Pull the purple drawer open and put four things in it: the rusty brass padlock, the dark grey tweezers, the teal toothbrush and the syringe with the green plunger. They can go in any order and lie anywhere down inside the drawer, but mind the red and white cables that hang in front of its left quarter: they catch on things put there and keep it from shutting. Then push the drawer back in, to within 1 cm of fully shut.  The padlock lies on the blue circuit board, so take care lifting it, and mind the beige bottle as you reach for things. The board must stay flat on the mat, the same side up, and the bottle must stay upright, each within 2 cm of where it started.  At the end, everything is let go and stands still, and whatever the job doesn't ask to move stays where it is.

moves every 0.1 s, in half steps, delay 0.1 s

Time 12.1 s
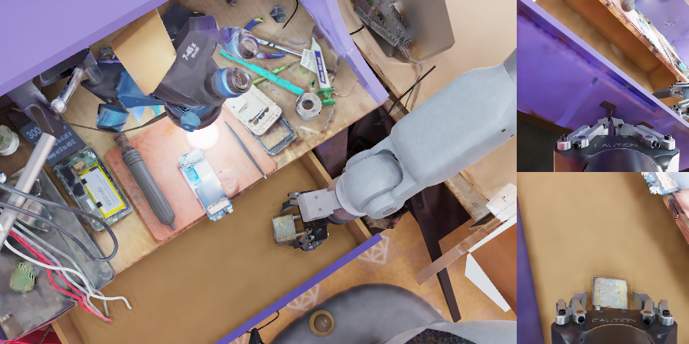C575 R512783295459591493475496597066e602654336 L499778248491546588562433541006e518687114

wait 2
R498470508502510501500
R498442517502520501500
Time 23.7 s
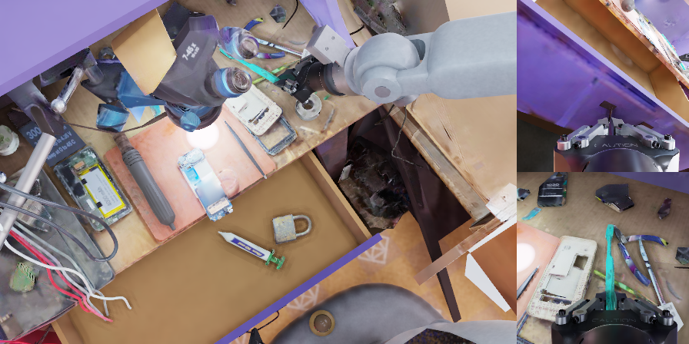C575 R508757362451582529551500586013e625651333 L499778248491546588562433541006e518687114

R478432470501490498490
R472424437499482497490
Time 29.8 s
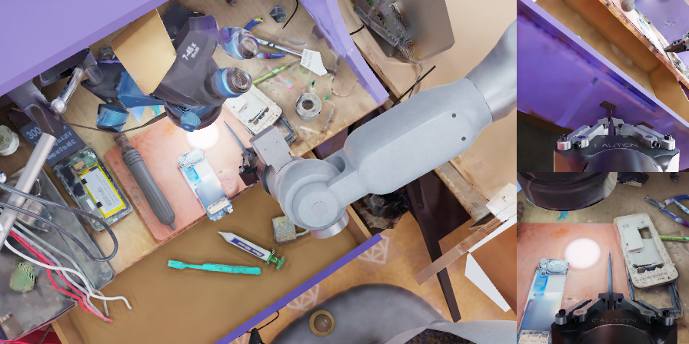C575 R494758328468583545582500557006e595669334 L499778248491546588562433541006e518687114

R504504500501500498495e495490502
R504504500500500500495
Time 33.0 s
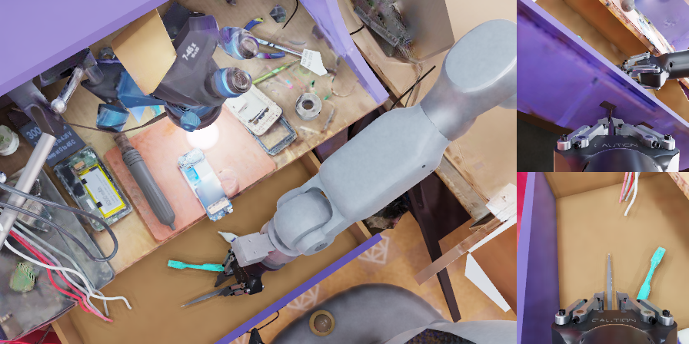C575 R480784265450581470462511592020e580673331 L499778248491546588562433541006e518687114

hold
hold
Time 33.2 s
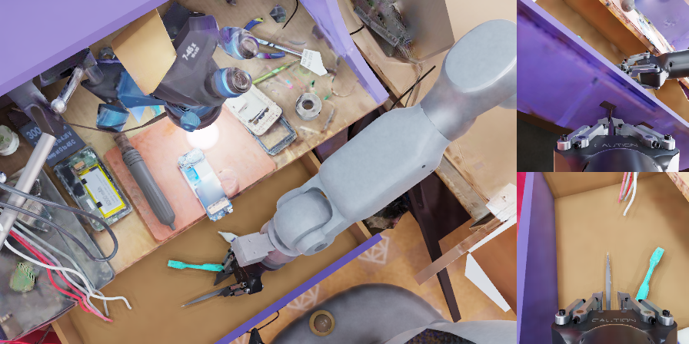C575 R479784265450581470463511592022e580673331 L499778248491546588562433541006e518687114

hold
R508468511
R517436523
R532410547
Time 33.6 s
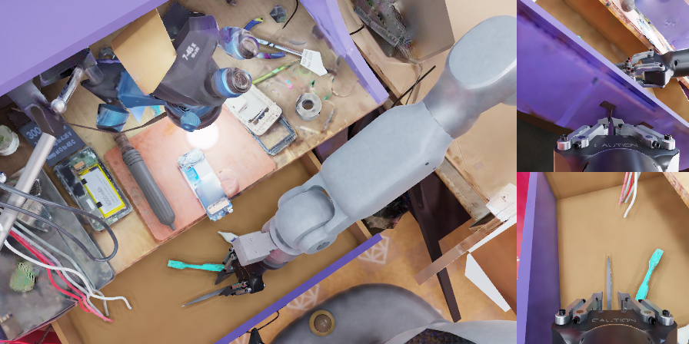C575 R481781266450581470462510592022e582670332 L499778248491546588562433541006e518687114

R544398558
R546406561
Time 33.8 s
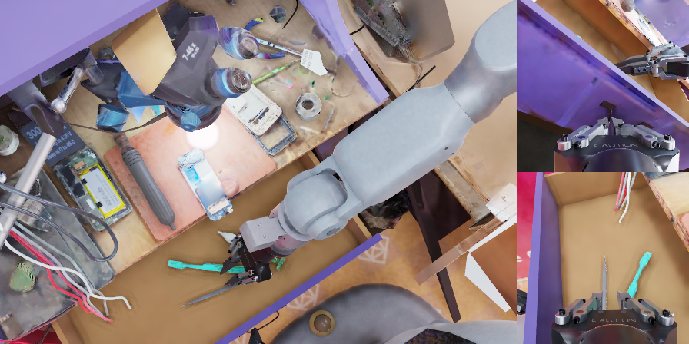C575 R485771271450581470462511592022e589663334 L499778248491546588562433541006e518687114

R545416556
R537438545
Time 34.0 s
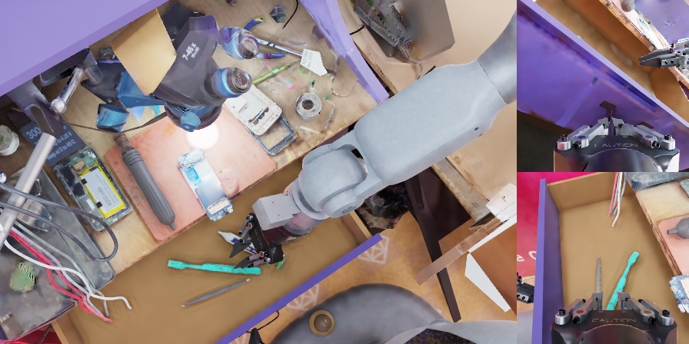C575 R489762277450581470462511592022e597655336 L499778248491546588562433541006e518687114

R528454536
R517478516
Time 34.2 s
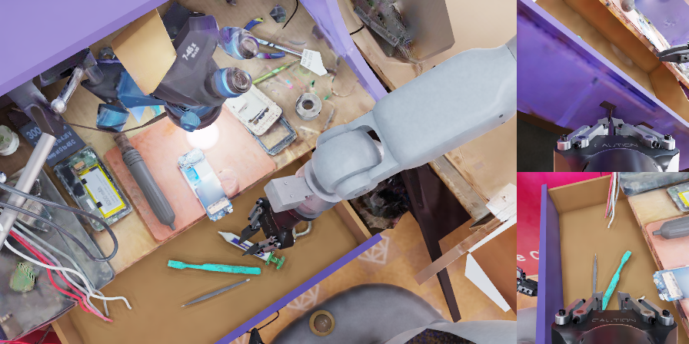C575 R492757281450581470462510592022e602651336 L499778248491546588562433541006e518687114

R505494507
hold
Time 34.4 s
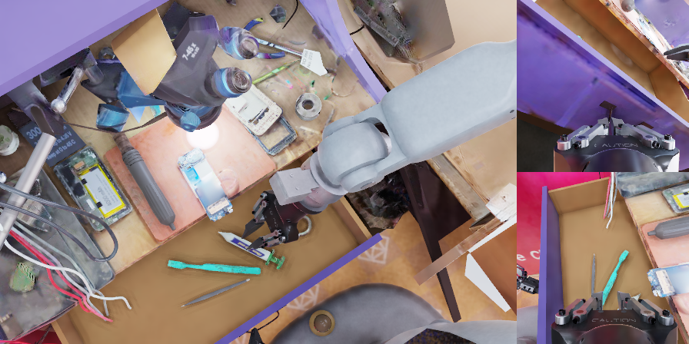C575 R494754284449581470462510592022e605649336 L499778248491546588562433541006e518687114

hold
hold
L488500518
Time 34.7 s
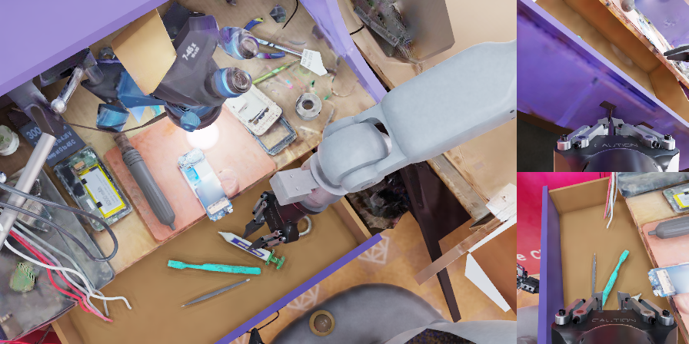C575 R494754283449581470462510592022e605649336 L499778248491546588562433541006e518687114

L475500539
L457500563
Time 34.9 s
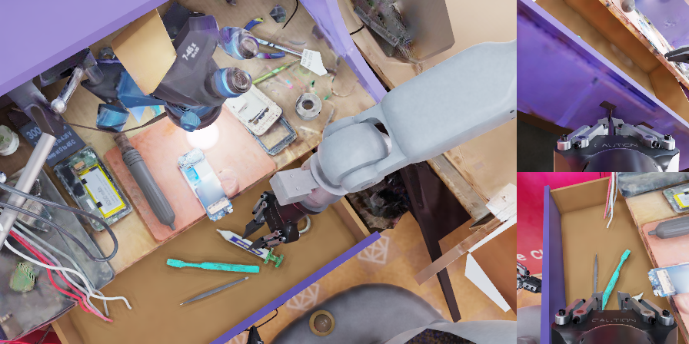C575 R494754283449581470462510592022e605649336 L497778251491546588562433541006e517689115

L450500575
L445500582
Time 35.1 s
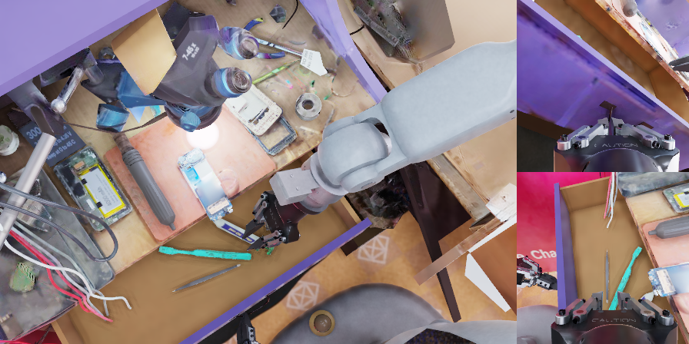C575 R494754283450581470462510592022e605649336 L494778255491546588562433541006e516692117

L445500582
L445500582
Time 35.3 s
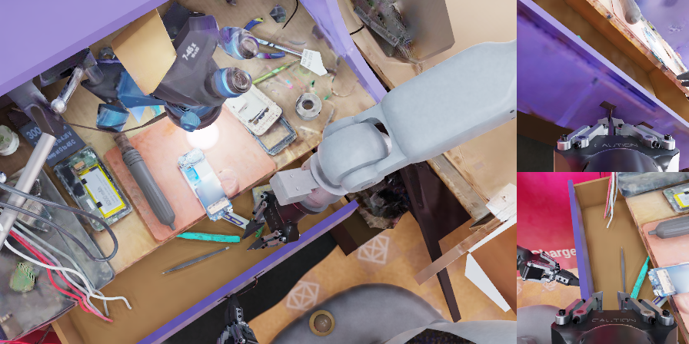C575 R494754283450581470462510592022e605649336 L487778266491546588562433541006e512701122

L444500583
L447500581
